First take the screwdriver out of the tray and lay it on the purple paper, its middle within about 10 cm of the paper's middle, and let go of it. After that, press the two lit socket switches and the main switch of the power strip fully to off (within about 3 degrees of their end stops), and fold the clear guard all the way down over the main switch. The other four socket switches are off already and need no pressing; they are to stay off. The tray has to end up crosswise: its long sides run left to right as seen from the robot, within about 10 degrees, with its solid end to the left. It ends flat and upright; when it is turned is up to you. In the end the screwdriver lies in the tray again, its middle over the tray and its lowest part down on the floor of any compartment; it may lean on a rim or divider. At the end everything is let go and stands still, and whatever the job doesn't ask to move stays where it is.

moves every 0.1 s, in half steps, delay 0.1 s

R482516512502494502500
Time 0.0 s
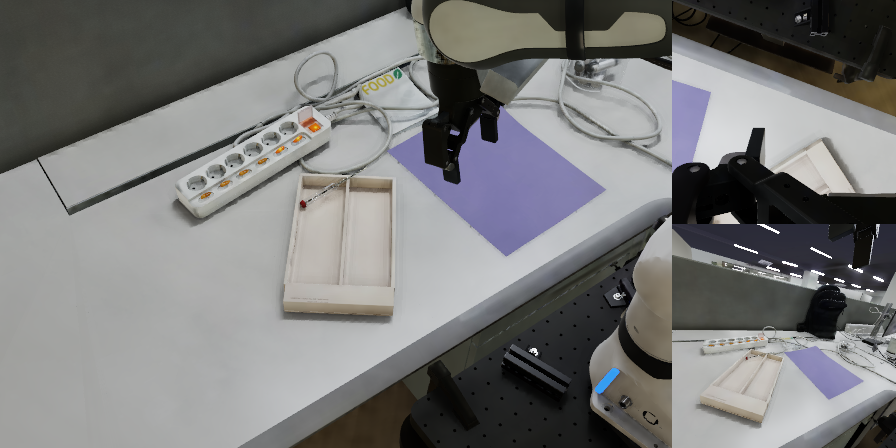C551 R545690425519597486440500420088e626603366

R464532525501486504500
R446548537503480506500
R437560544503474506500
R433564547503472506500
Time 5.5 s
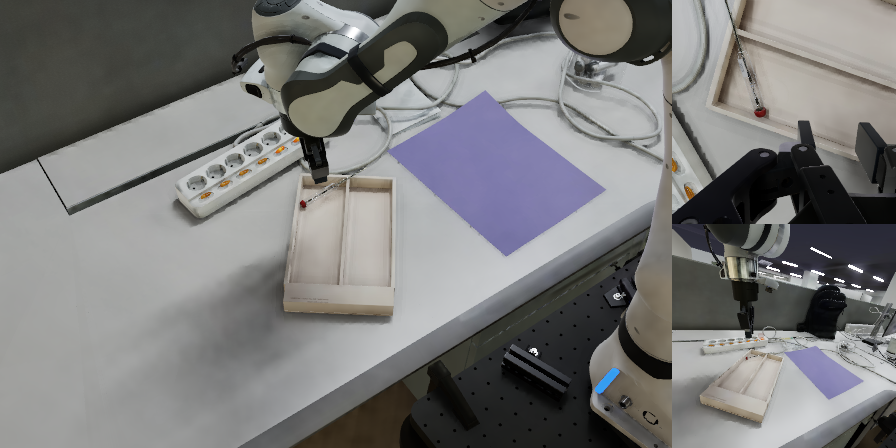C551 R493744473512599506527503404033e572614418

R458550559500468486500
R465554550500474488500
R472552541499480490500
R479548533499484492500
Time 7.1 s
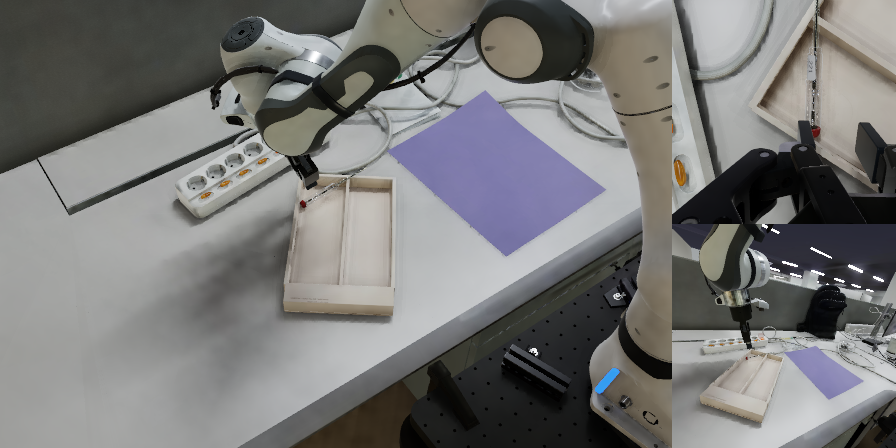C551 R488762487522597510547499412033e560631429

R489506505
R490506503
R492506503
R494506501
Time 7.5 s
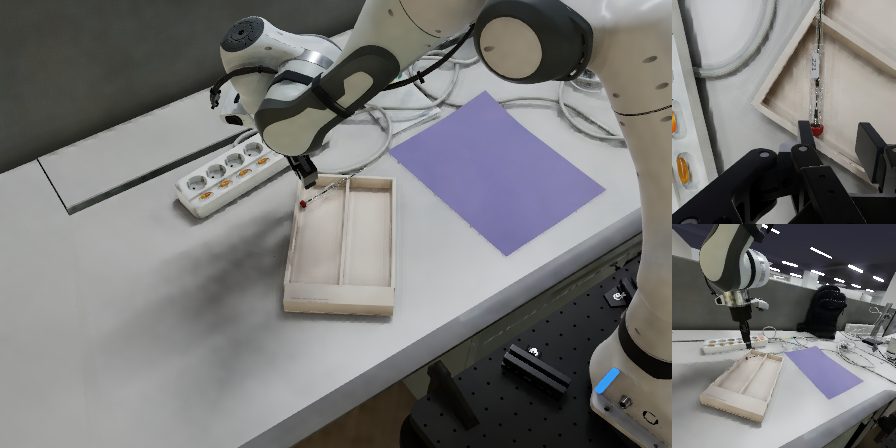C551 R487762487521597511547499412033e559631429

R496504501
hold
hold
hold
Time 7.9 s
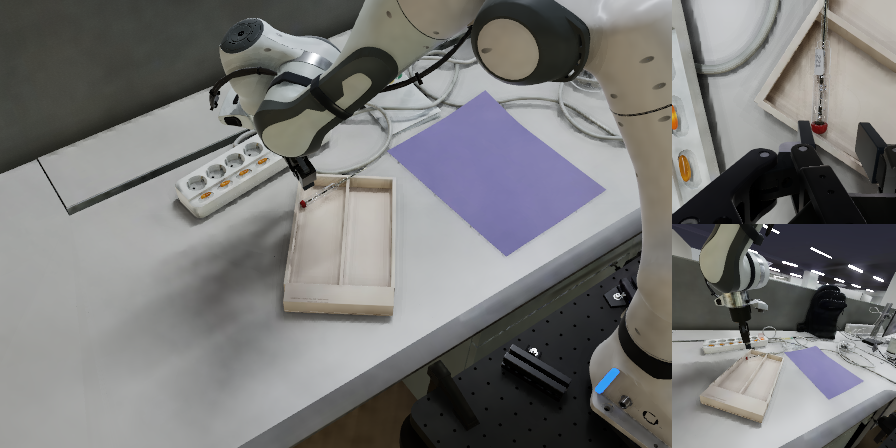C551 R486763487521597511548499412033e559632430

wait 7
R510512503
R519526507
R527540512
R534550517
R536552515
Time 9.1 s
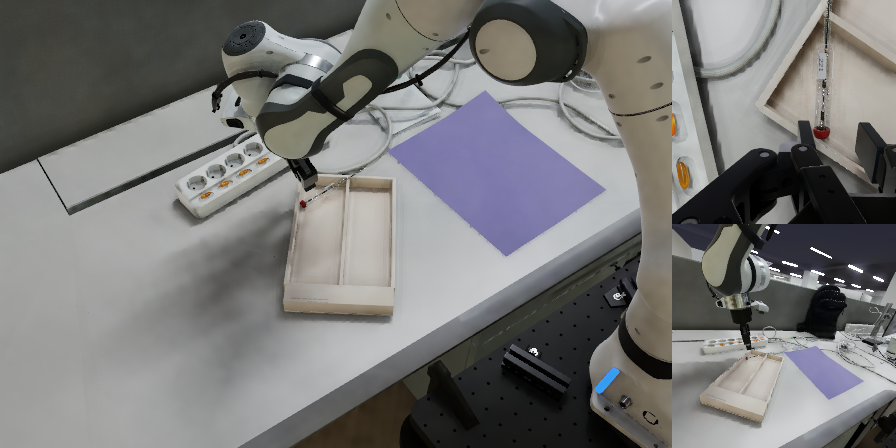C551 R487765488521597511548499412033e559633430

R535546513
R527532508
R522522503
R518518502
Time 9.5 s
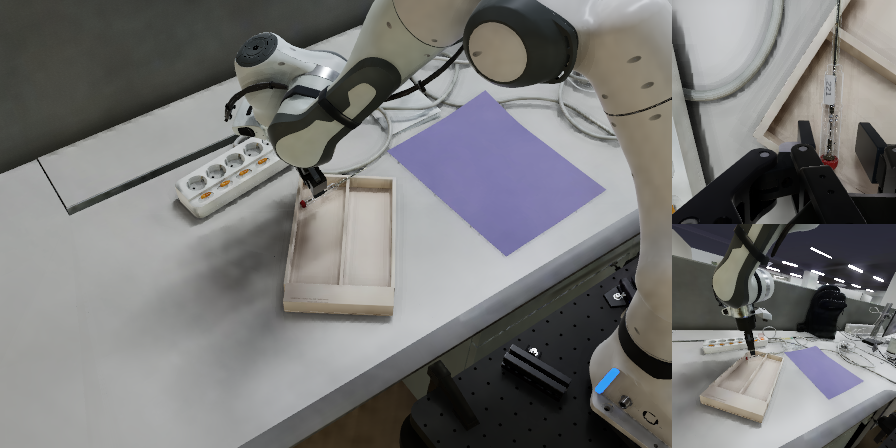C551 R491772490521597510547499412033e558636433

R516518500
R516520500
R516518500
R516520502
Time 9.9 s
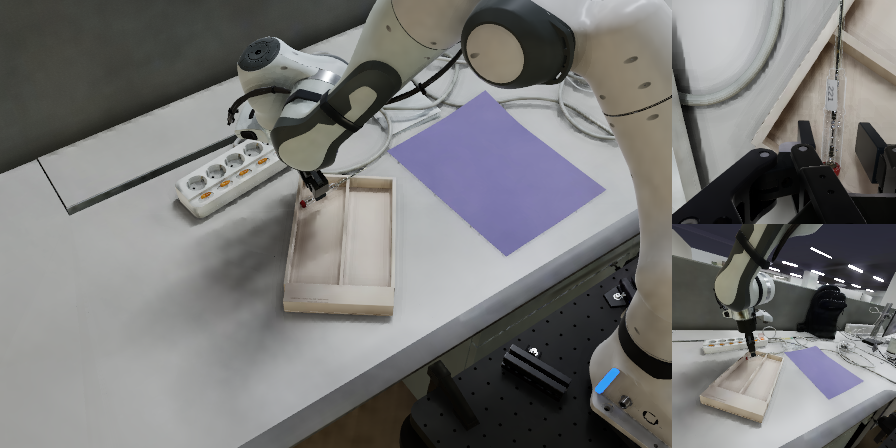C551 R491774491521597510548499412033e558637433

R516520502
R516518502
R514512502
R512508500
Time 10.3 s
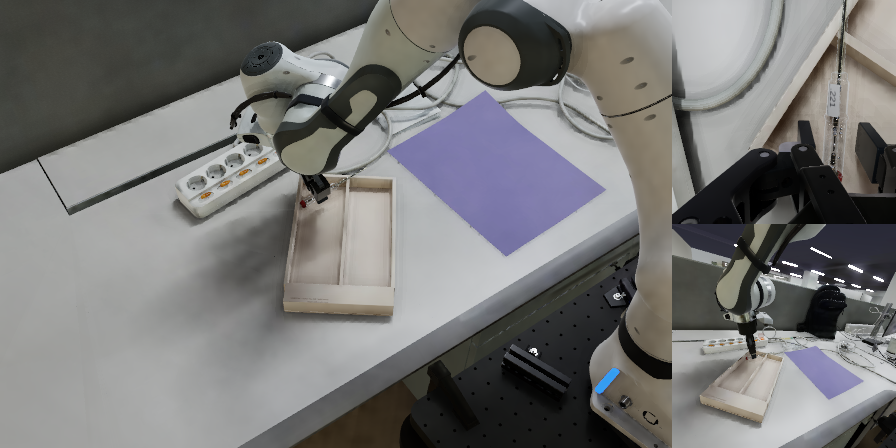C551 R492777491521597510548499412033e557638434

R512504500
R510502501
R510502501
R510502499
R510502499
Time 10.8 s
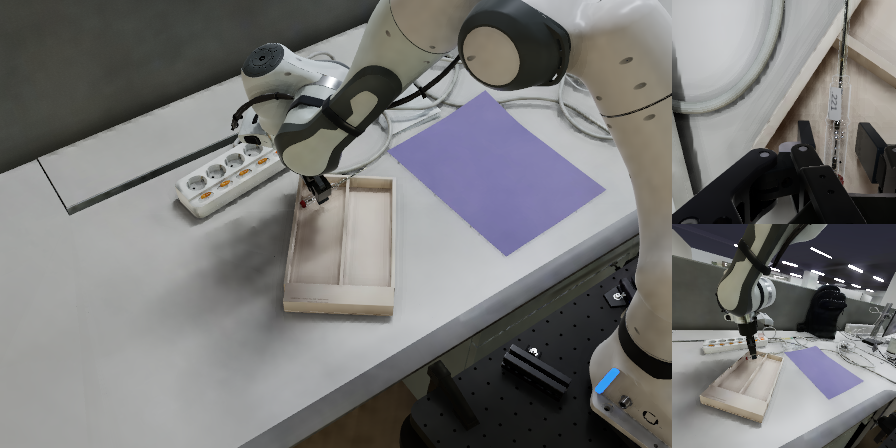C551 R493777491521597510548499412033e558638434

R506500497
R504496499
R500494498
R500494498
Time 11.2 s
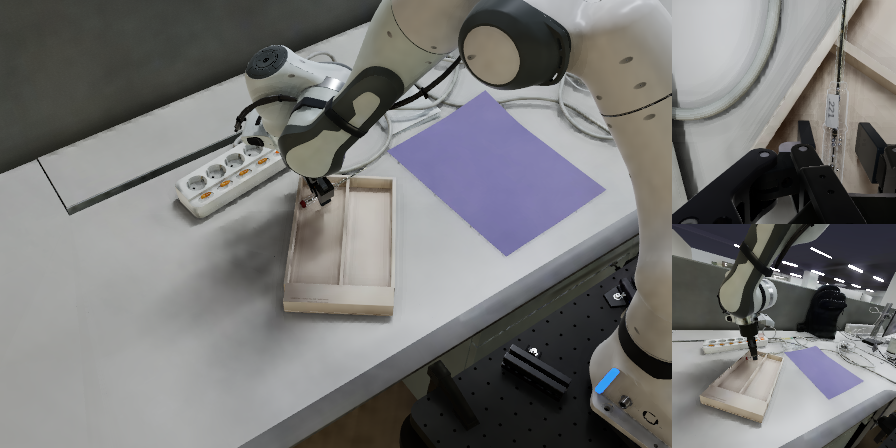C551 R494778491520597510548499412033e558638434

R500494498
R500494498
R500494498
R500494498
R502496498
R503496496
R503498496
hold
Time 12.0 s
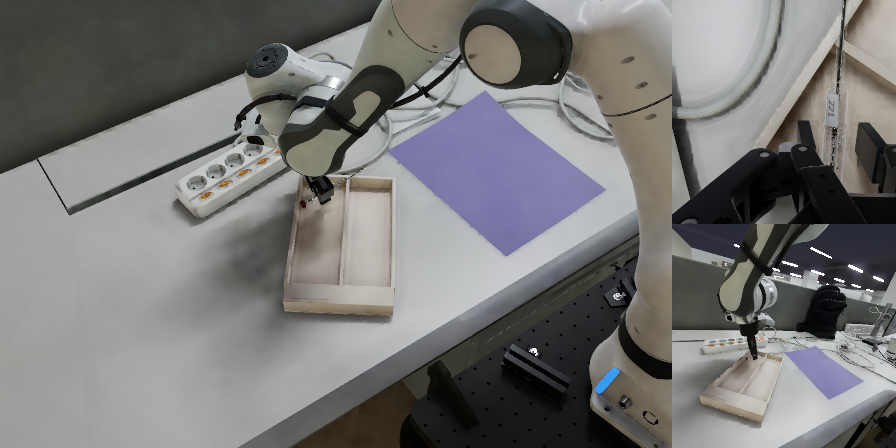C551 R494777491520597510548499412033e558637434

hold
R500502500500500500466
R498502500500500500466
R498502500500500500467
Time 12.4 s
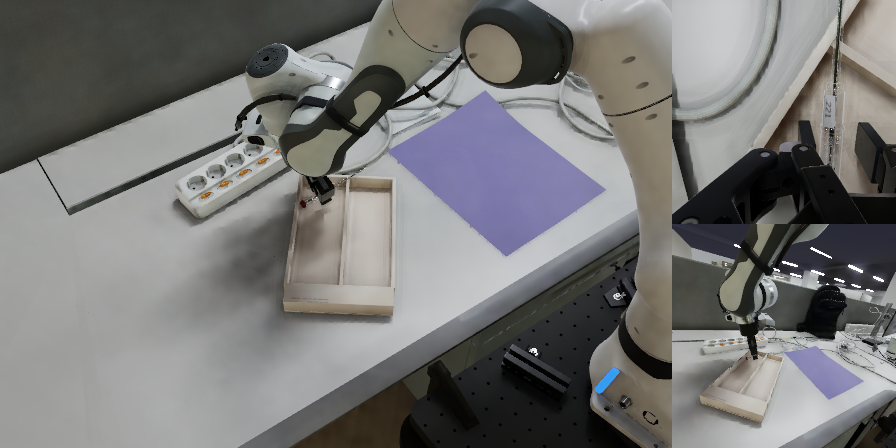C551 R494777491520597510548499412025e558637434

R498502500500500500482
R498502500500500500487
R498502500500500500487
R498502500500500500487
hold
R500472500
R500444500
R512422504500508502490
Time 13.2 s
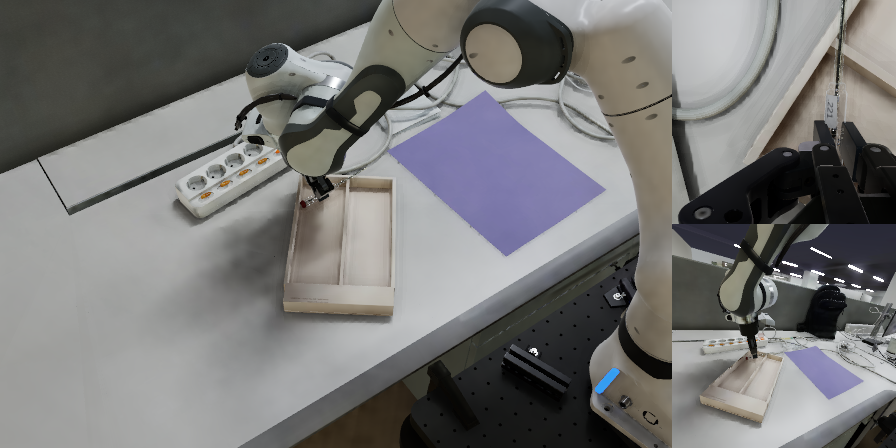C551 R494776491520597511547500412012e558636434

R527410506500516502490
R550418507499532504490
R566434507497544506490
R577448511497552506490
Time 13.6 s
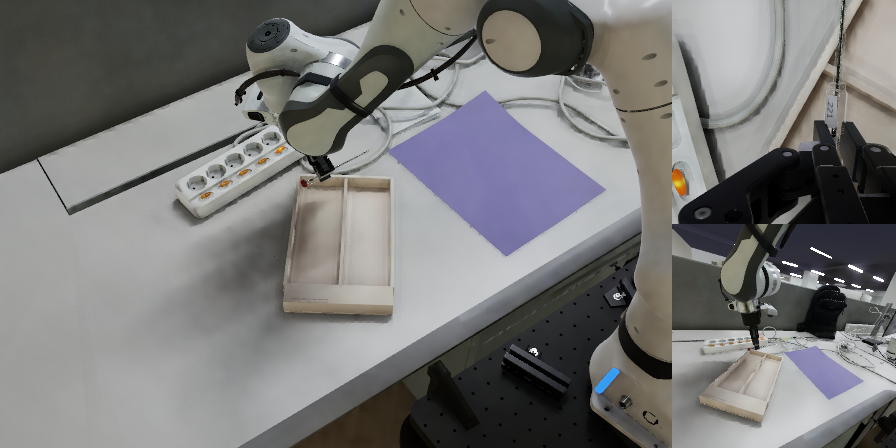C551 R496765494520597512540503408012e562630431

R583456513497554508490
R587460516497556508490
R591462516499556508490
R565472509497540508490
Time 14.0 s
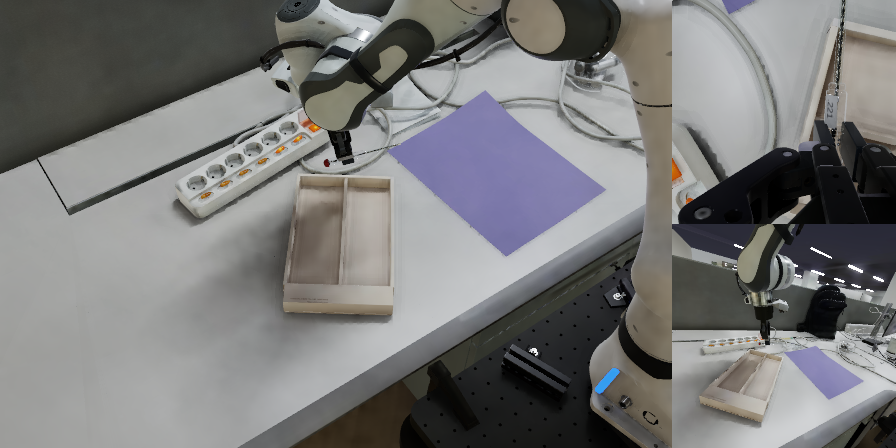C551 R508759498520598508514505401012e568624430

R550478505499540508490
R538486501499544510490
R536490505501550510490
R539492507500554512490
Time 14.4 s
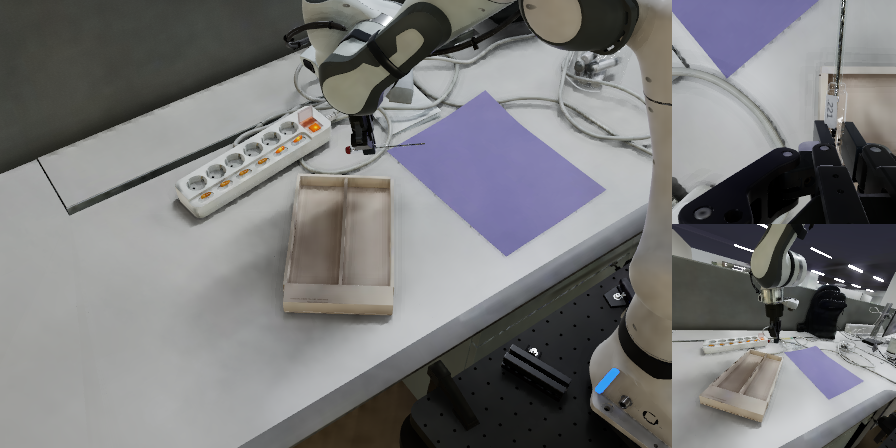C551 R516756499520598505492506401012e572620429

R543494512500556512490
R546494514502556512490
R550494517502556512490
R550494515502556512490
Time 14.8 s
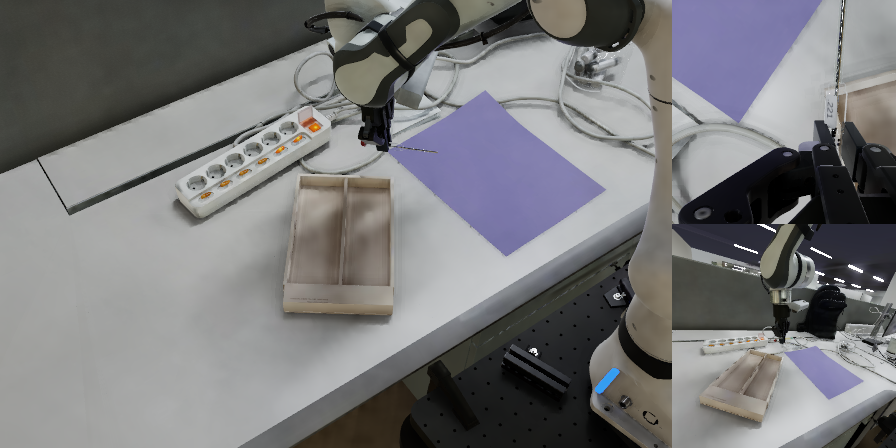C551 R523756502517599502464508407012e575619429

R550494515502556512490
R550494515502556512490
R550494515502556512490
R550492515502556512490
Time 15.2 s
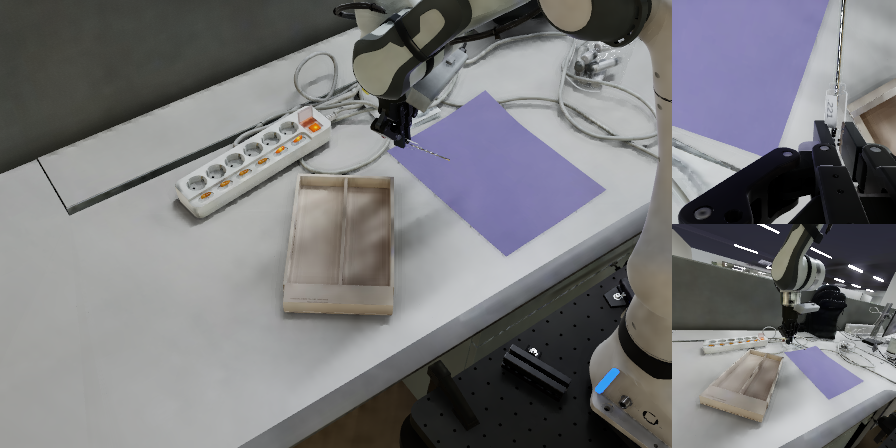C551 R532756504514599500439508421012e578617429

R550492517502556512490
R548492517502556512490
R548492519502556512490
R548494519504556513490
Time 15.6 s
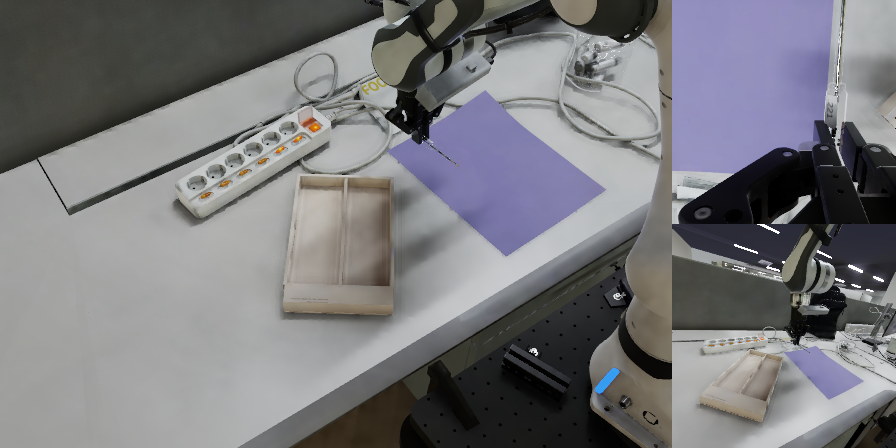C551 R541757507509600498417507444012e581616430

R548494519504556513490
R548494519504556513490
R544494516504556513490
R538494515504556513490
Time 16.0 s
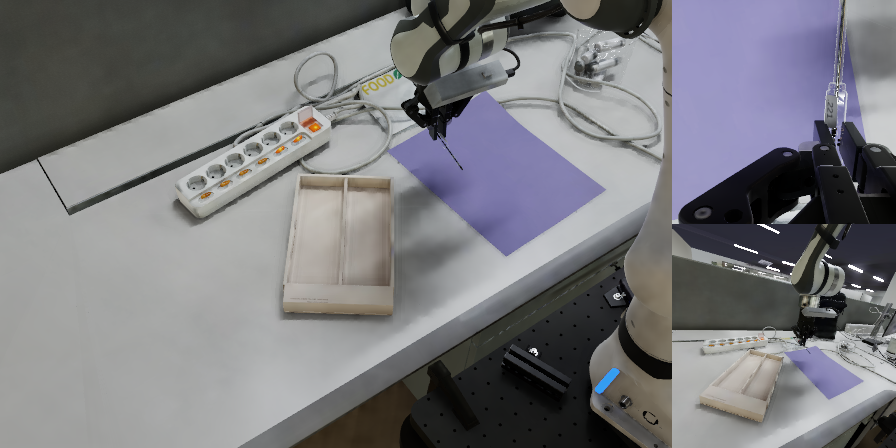C551 R548757510506600498406505466012e583615430

R542500518505546511490
R548508519503538508490
R557524524501526508490
R563540527501516506490
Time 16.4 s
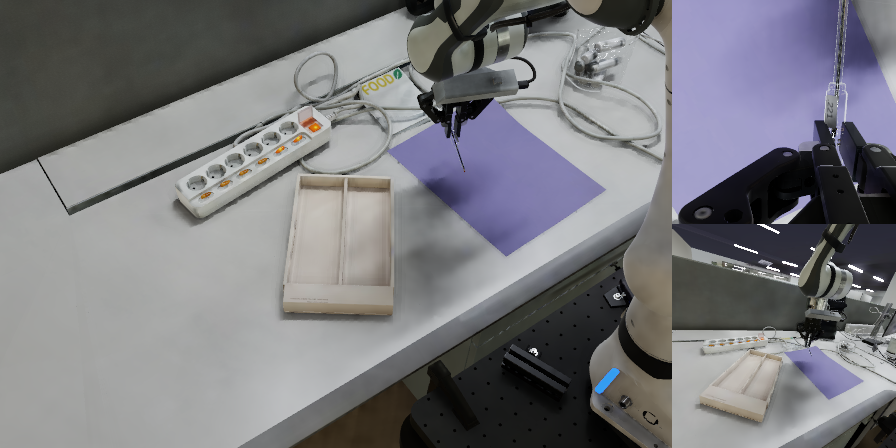C551 R555758512503600499401503488012e585615431

R553540527501508506490
R547554529
R538562529
R524554528
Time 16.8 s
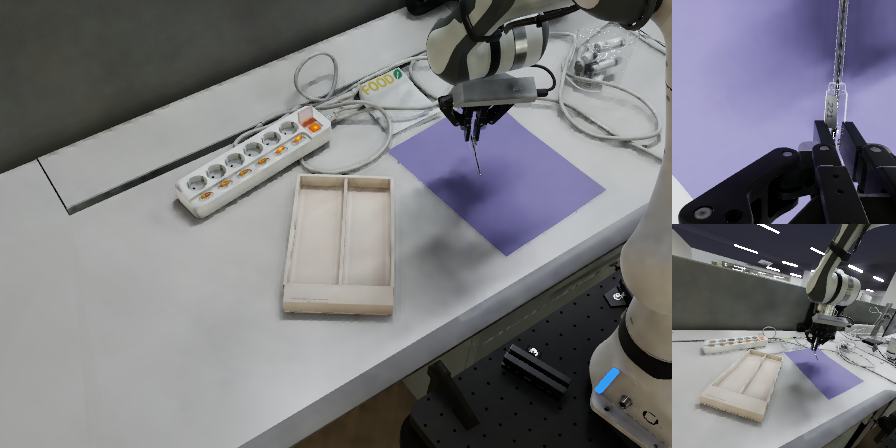C551 R564763514502600499400502494012e586616433

R513556524
R503554523
R495544522501498506490
R493542523501498506490
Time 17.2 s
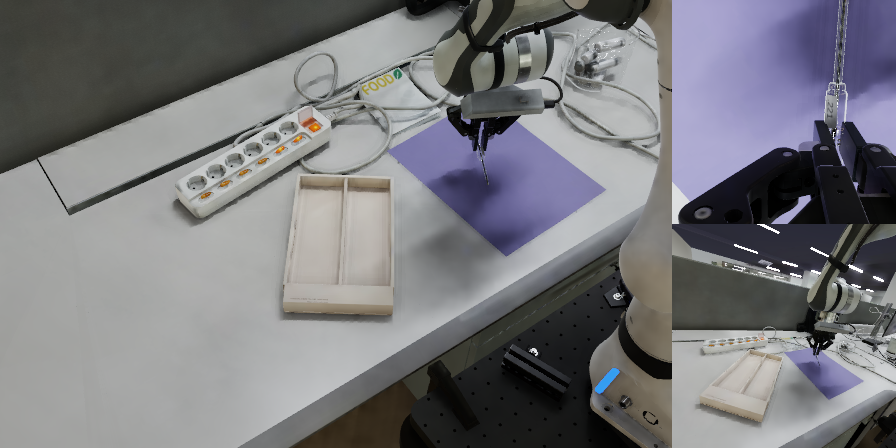C551 R568770514502600499400502494012e586619437

R492538525
R492536525
R492534527
R490534527
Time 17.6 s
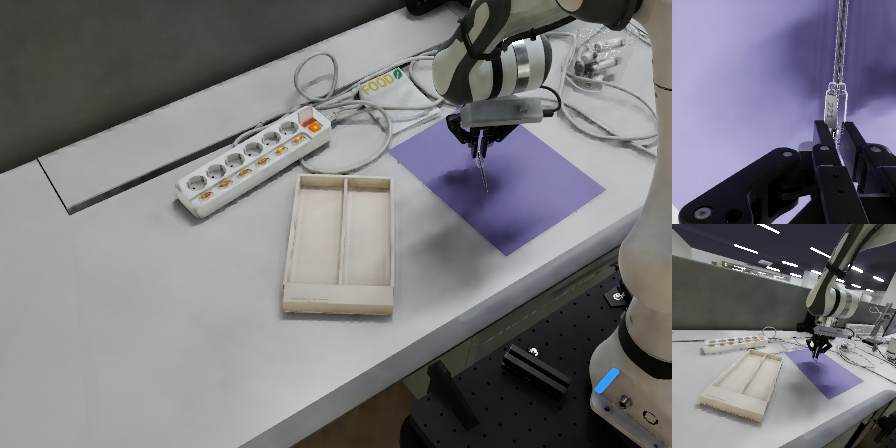C551 R568774513502600499400502494012e585621439

R490528529
R492528529
R492530527
R492526527
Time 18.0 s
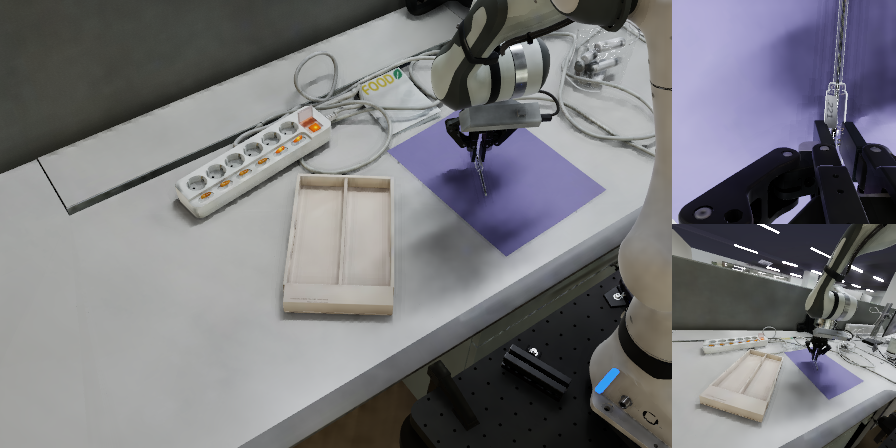C551 R568776513502600499400502494012e584623441

R492522527
R492518527
R492516527
R492514527501498504537
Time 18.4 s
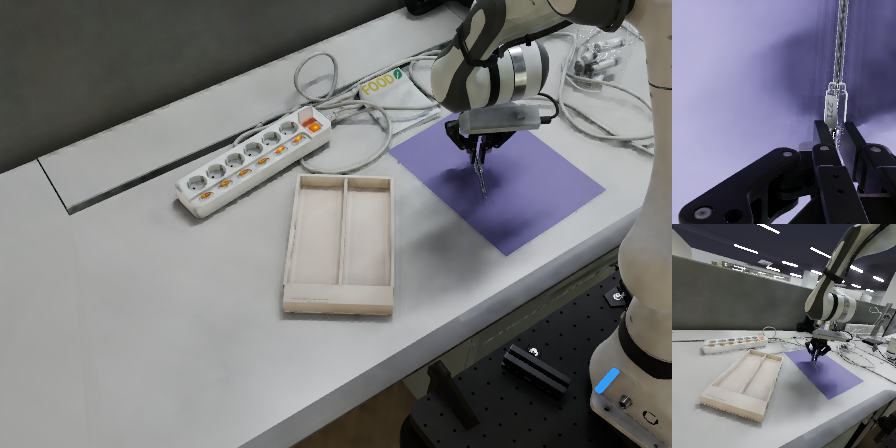C551 R568777514502600499400502494012e584624442

R495514524499498504537
R496512516500498502537
R497510508500498502527
R498504502500500500514
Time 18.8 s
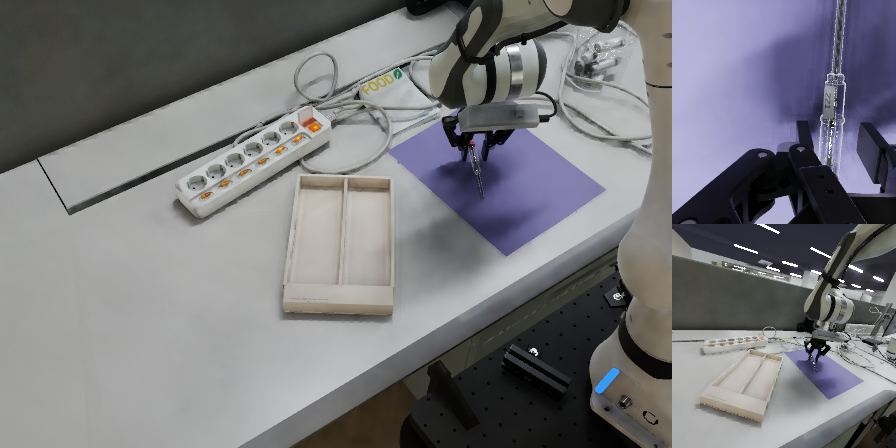C551 R567780517500600500400500494047e584626444

hold
R501494496
R501494496
R501494496
R501494496
R501494496
R501494496
R501494496
R501494496
R501494496
R501494496
R501496494
R501496494
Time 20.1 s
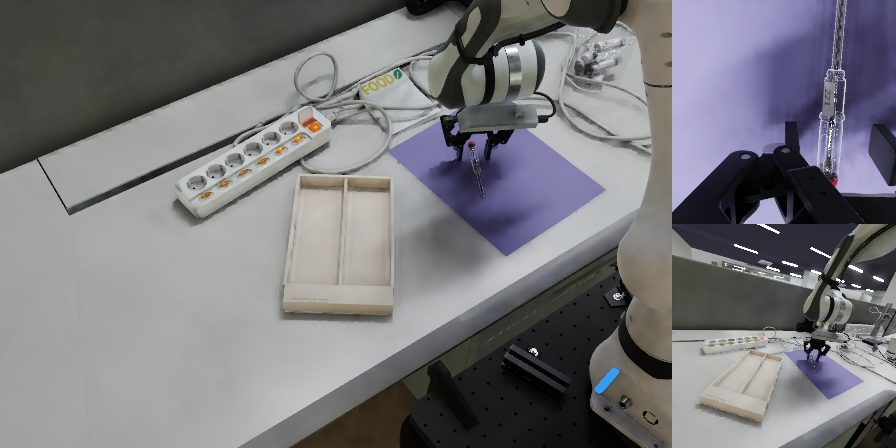C551 R567780518500600500400500493050e584626444

R503498494
R503498494
R505500495
R505500497
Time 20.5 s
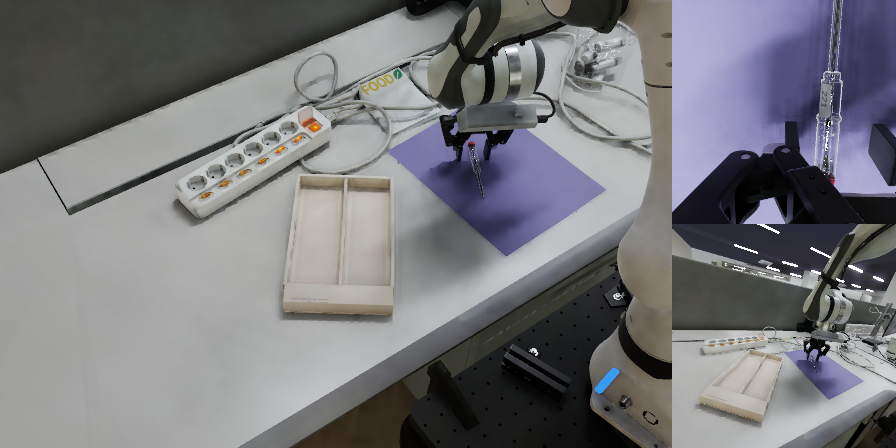C551 R566779517500600500400500494050e584626444

hold
hold
hold
R498474502
R498448502
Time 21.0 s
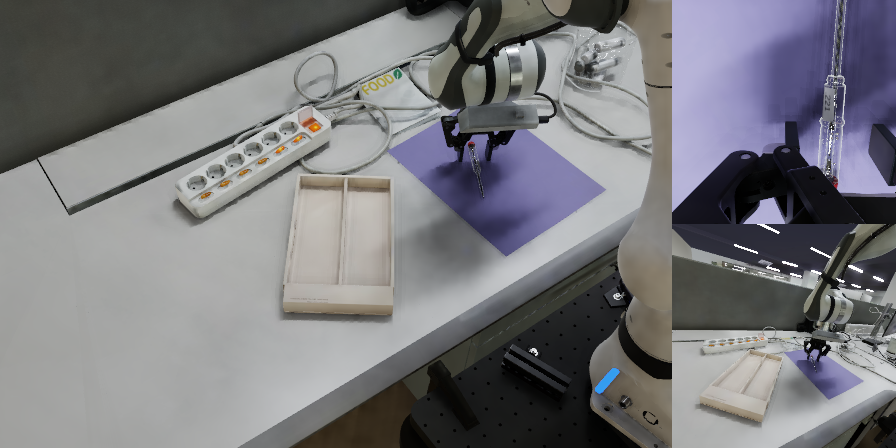C551 R567779517500600500400500494050e584625443

R478418501500494498500
R460396495499490496500
R431388490499484494500
R413390490501480490500
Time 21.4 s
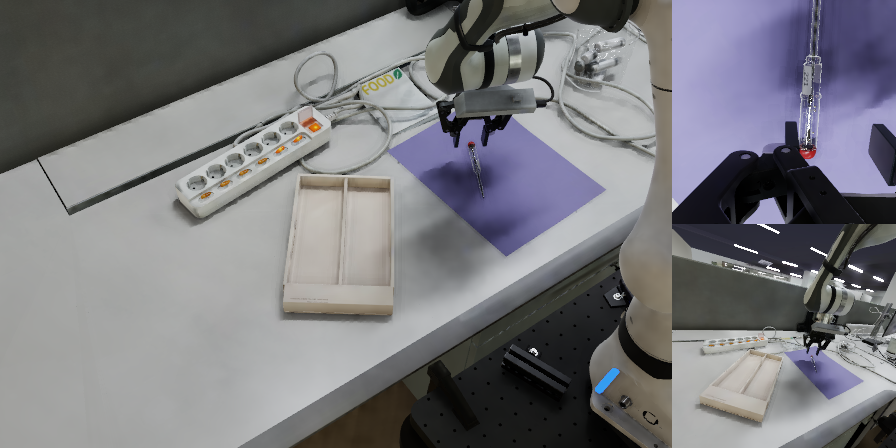C551 R563769518500600501400500492050e584621438

R408414491501480490500
R413438498502482488500
R422458507502484488500
R425476518502478486460
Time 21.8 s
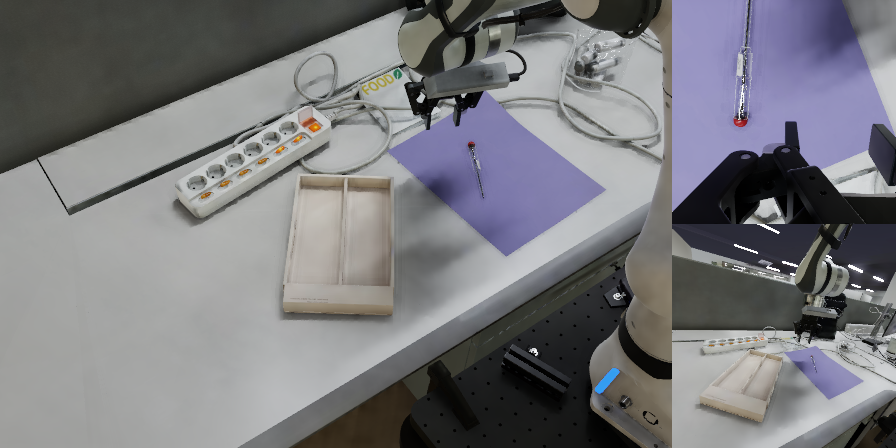C551 R547755514502600503402503483050e582615429

R422486522502474484460
R422494524502472482460
R416506525504472482466
R409518528504472482481
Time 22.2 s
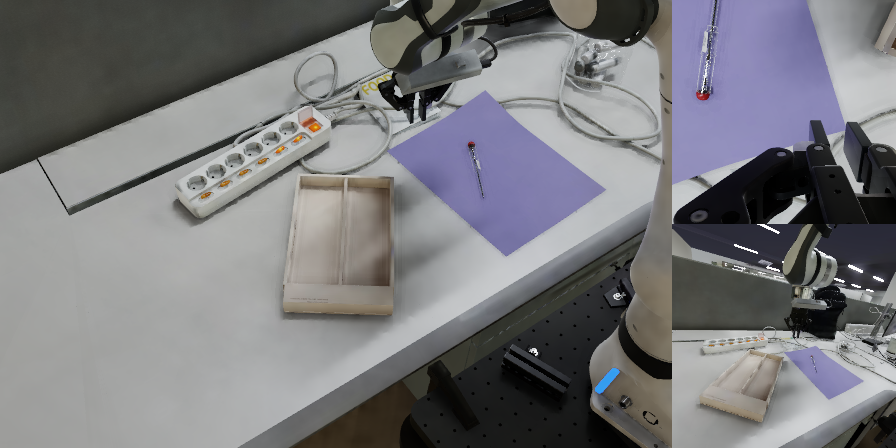C551 R535749513506600505405507471013e579615427

R405524529504472482490
R403528531505472480500
R401526531505474480500
R401526531504474482500
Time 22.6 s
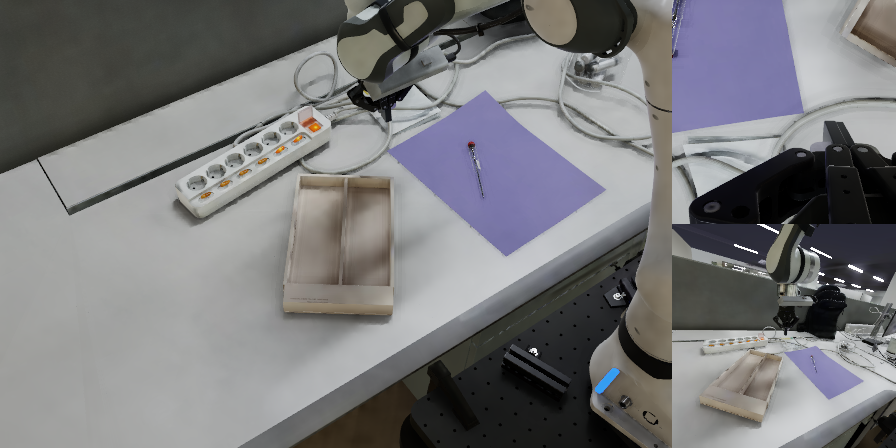C551 R521749513511599509410514458000e572619427

R399524531504472482500
R399524532504472482500
R403526533507472481500
R401530533504474482500
